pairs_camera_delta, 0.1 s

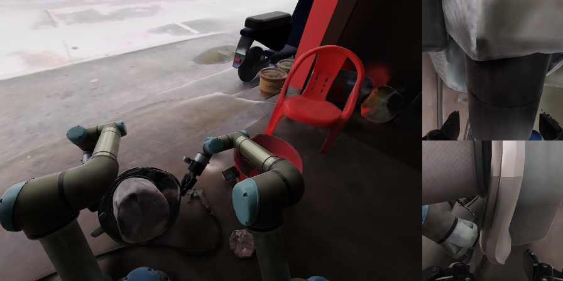R -150 262 912, -52 83 -23, -38 2 93, 57. L -519 268 799, 27 89 -36, 16 -41 -90, 88. Camera 989, 1 -69 -72

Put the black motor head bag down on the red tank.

R: position x=-11 y=+16 z=-5 grip=-4 | L: position x=+5 y=+18 z=-8 rotation rx=+0.1 ry=+0.1 rz=+0.0 grip=-1
